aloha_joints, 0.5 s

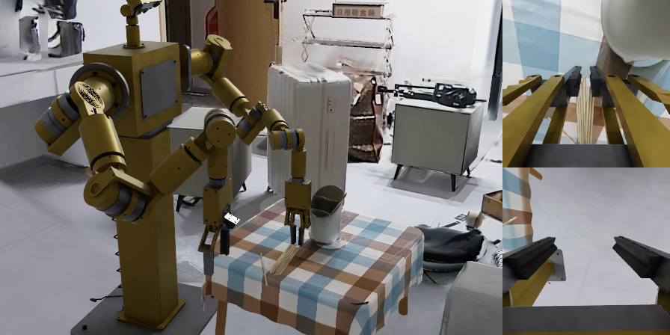R joints -49 41 85 -99 56 135 27, 424 -461 219, -3 0 -100, 2 -100 0, 91. L joints 26 102 -23 -30 -52 81 -143, 475 126 15, 1 0 -100, 100 -4 1, 15. Camera 934 -1617 943, -32 88 -34, 94 34 0
[0.457, 1.788, -0.403, -0.519, -0.899, 1.421, -2.501, 0.16, -0.847, 0.719, 1.486, -1.722, 0.985, 2.351, 0.472, 1.00]

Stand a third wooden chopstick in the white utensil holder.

[0.461, 1.796, -0.397, -0.521, -0.889, 1.415, -2.506, 0.17, -0.847, 0.719, 1.486, -1.722, 0.985, 2.351, 0.472, 1.00]
